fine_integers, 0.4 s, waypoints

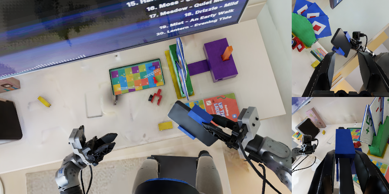R 220 -86 171, 47 86 -19, 71 -50 -50, 25. L 167 174 109, 44 -82 37, -68 -3 73, 34. Camera 156 -6 850, 18 12 -98, 3 -99 -12
21991,-8573,17116,-18359,-5077,-10846,2544,16683,17419,10858,12484,-1055,10106,3403

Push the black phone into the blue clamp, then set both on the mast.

22982,-15424,22935,-18246,-4279,-11185,6,16659,17478,10788,12533,-1006,10087,3548
